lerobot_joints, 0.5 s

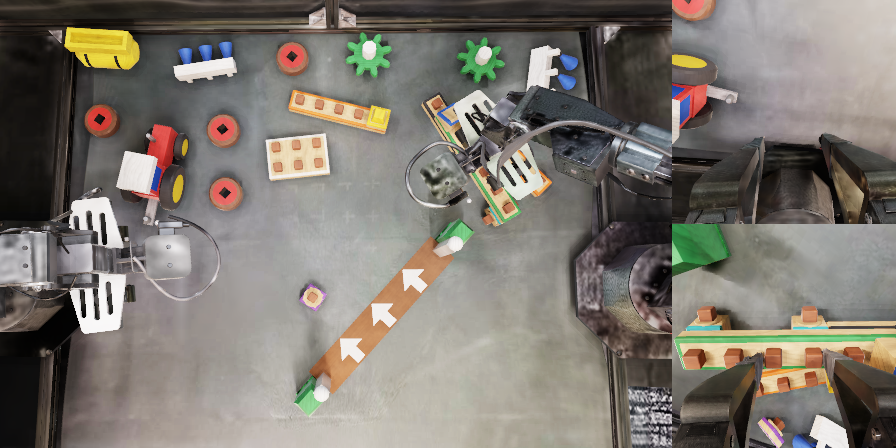R joints -36 0 32 -1 58 -66, 186 -217 66, 0 -1 -100, 86 52 -1, 45. L joints 6 -27 42 1 74 -4, 25 272 140, 0 -1 -100, -99 -13 0, 45. Camera -6 -8 861, 12 1 -99, 0 -100 -1
{"right_j1.pos": -36.0, "right_j2.pos": 0.0, "right_j3.pos": 32.3, "right_j4.pos": -0.8, "right_j5.pos": 57.6, "right_j6.pos": -65.6, "right_grip.pos": 69, "left_j1.pos": 5.7, "left_j2.pos": -26.9, "left_j3.pos": 42.5, "left_j4.pos": 0.7, "left_j5.pos": 73.7, "left_j6.pos": -3.5, "left_grip.pos": 69}

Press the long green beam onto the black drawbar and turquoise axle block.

{"right_j1.pos": -36.3, "right_j2.pos": 2.0, "right_j3.pos": 34.0, "right_j4.pos": -3.0, "right_j5.pos": 53.7, "right_j6.pos": -65.0, "right_grip.pos": 0, "left_j1.pos": 5.7, "left_j2.pos": -26.9, "left_j3.pos": 42.5, "left_j4.pos": 0.7, "left_j5.pos": 73.7, "left_j6.pos": -3.5, "left_grip.pos": 70}
